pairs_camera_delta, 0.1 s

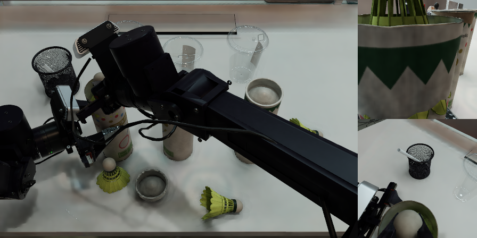R -135 -64 648, -62 -17 77, 69 -58 43, 16. L -133 -5 730, 88 -35 30, 46 72 -52, 65. Camera 702, -1 -59 -81

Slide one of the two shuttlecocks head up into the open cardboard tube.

R: grip=+25 | L: rotation rx=+0.0 ry=+0.1 rz=+0.0 grip=-41
